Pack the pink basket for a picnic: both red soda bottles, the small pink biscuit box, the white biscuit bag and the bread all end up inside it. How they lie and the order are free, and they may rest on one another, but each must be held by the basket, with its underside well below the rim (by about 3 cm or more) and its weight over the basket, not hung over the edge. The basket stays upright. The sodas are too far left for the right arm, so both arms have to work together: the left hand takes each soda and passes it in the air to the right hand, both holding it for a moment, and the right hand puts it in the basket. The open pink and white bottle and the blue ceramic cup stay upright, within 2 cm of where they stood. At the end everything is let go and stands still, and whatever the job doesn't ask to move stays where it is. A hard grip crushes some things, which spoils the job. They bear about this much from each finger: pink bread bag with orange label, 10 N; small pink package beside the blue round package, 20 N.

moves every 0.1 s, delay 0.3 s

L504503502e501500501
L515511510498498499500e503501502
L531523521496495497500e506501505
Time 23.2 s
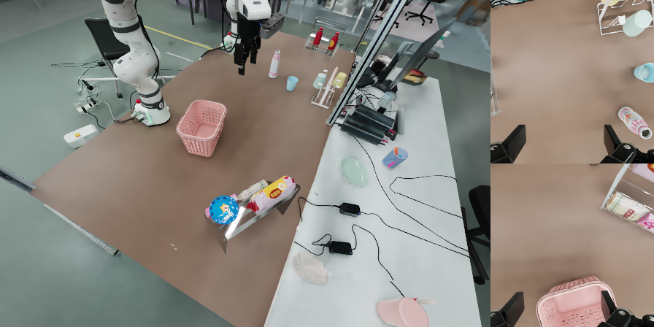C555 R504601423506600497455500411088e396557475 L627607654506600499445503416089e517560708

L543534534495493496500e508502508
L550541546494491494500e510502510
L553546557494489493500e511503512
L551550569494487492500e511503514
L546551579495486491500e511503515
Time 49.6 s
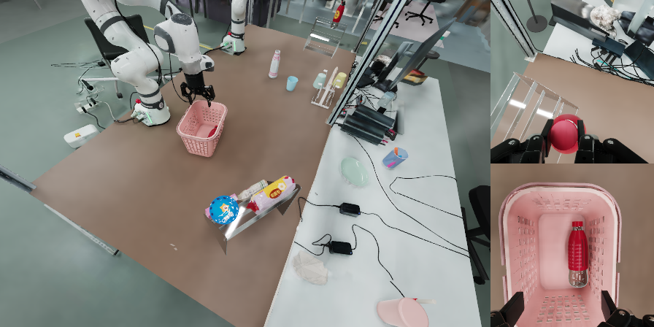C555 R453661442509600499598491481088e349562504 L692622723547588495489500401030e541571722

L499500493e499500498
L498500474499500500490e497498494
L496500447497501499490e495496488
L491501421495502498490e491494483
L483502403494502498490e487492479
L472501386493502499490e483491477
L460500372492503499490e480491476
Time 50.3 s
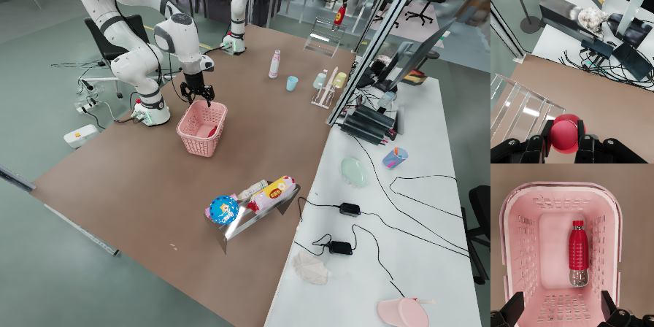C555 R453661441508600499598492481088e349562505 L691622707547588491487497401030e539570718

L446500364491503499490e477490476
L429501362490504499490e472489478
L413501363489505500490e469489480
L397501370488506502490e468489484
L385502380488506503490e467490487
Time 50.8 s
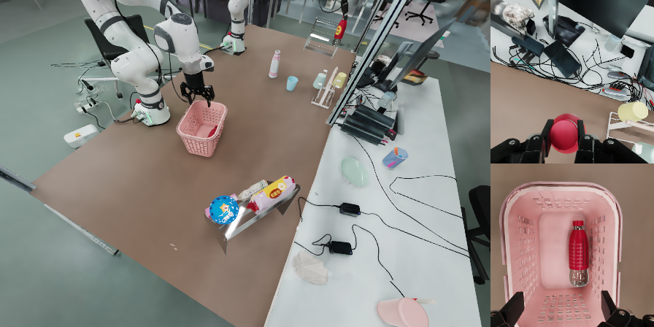C555 R453661441508600499598492481088e349562505 L670622640548584475481482403030e529566706

L376502394489506503490e467491491
L370502409490507504490e468492495
L369501425490507505490e471493499
L375501443491507506490e474494502
L385502458492507506490e477495504
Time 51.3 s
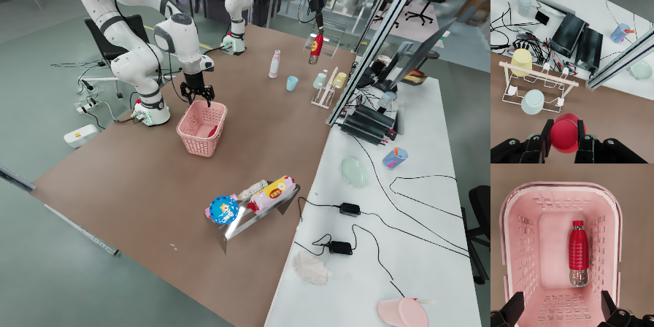C555 R453661441508600499598492481088e349562505 L610623573540578452471461412030e513561697

L399502471493506506490e481496505
L419502482495505505490e485497505
L442502490497503503490e490498504
L468500495498502502490e495499502
L491500498e499500501
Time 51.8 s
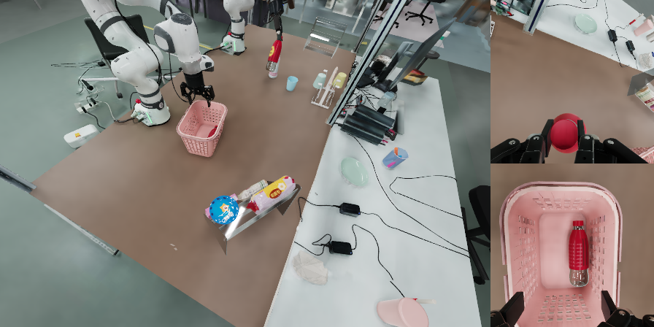C555 R453661441508600499598492481088e349562505 L548623547524573436465445424030e500558698

hold
L502499500
hold
hold
hold
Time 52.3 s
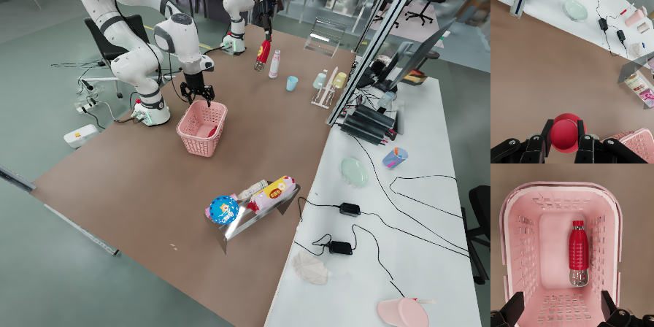C555 R453661441508600499598492481088e349562505 L536624545521572434465443426030e497557699

hold
hold
hold
hold
R504499502501501499500e501499499
R515497510504501497500e504497494
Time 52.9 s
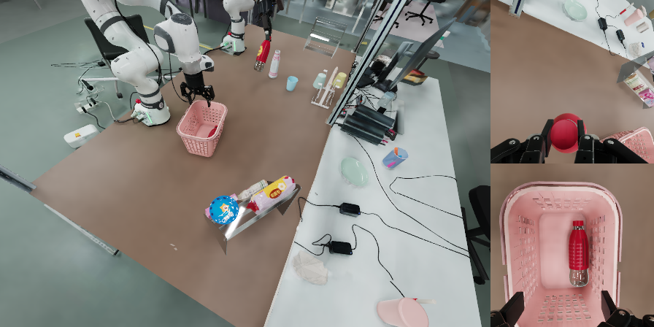C555 R453661441508600499598492481088e349562504 L536623545521572434465443426030e497557699

R531492522508501495500e510493488
R545488533513502493500e517490481
R555485542516503493500e523488478
R561481551519503492500e526489477
R566477560521504492500e530490477
R567474566523504492500e533491478
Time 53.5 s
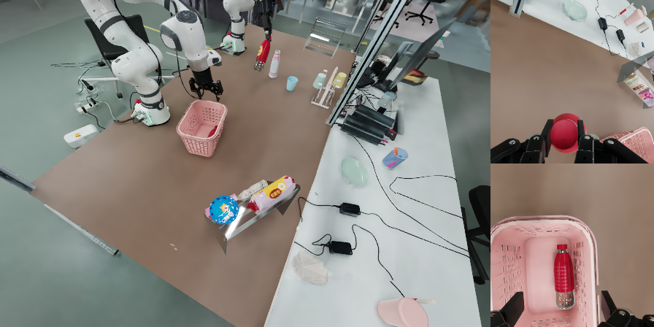C555 R466657452516598511596487476088e353560500 L536623545521572434465443426030e497557699

R566472569524503494500e536493480
R564470571525503495500e538495482
R558469569524503496500e538497485
R550471565522502497500e533499489
R542474558520502498500e530501492
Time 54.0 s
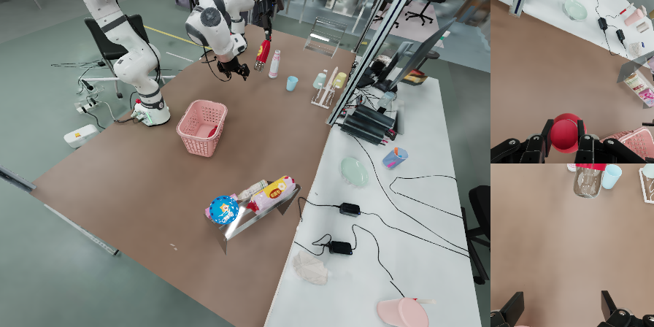C555 R499644486530583547593487464088e368555490 L536623545521572434465443426030e497557699

R535478547517502499500e527502495
R525484534513501499500e520502497
R514490520507501500500e511501498
R506496507503501500500e505501499
R502499500
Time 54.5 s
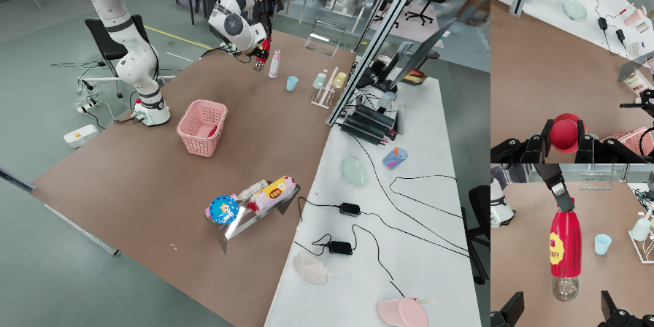C555 R520631517534561572591498458088e384555485 L536623545521572434465443426030e497557699

hold
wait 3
R504508509
R508514519
R511519525500500500493
R511516523500500500493
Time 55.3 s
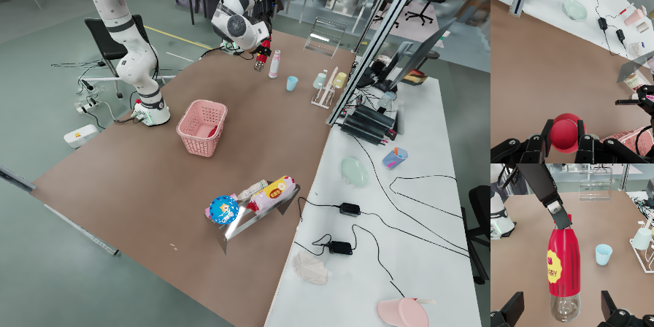C555 R523629520535557574590500457088e386555485 L536623545521572434465443426030e497557699

R511513519500500500491
R510513519
R509513518500501499492
R509511515500501499495
R505505507500500500460
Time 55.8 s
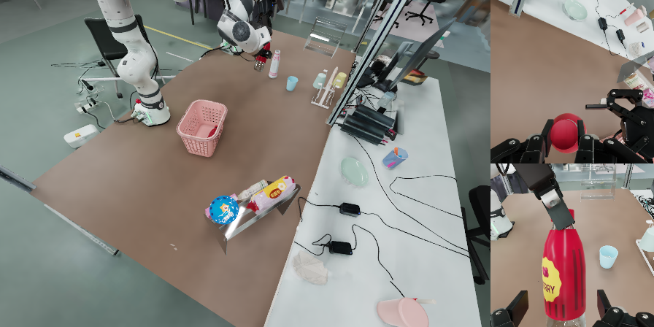C555 R527638532534557574591501458079e393556486 L536623545521572434465443426030e497557699

R503501502500500500460
R501499499500500500460
R500500500500500500460
R500500500500500500460
R500500500500500500460
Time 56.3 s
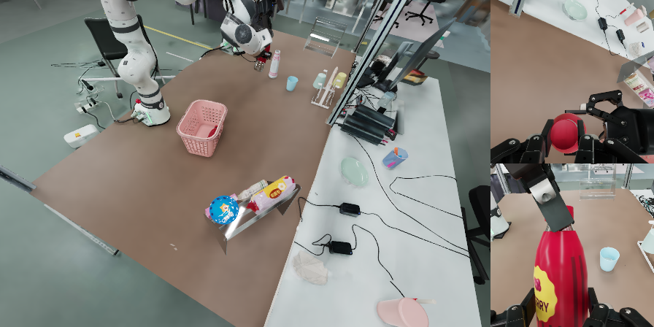C555 R530641536535557574590500457059e397557486 L536623545521572434465443426030e497557699

R500500500500500500460
hold
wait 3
L500500500500500500540
L500500500500500500540
L500500500500500500540
